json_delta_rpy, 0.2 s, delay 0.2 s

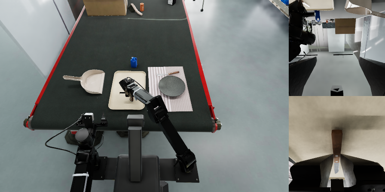R 515 77 16, 53 1 -85, -1 100 0, 14. L 246 258 197, 100 1 -8, -1 100 2, 85. Camera -174 -45 971, 57 3 -82, 2 -100 -2

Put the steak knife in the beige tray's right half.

{"right": {"position": {"x": -0.1, "y": -0.3, "z": 1.1}, "grip": 0.45}}
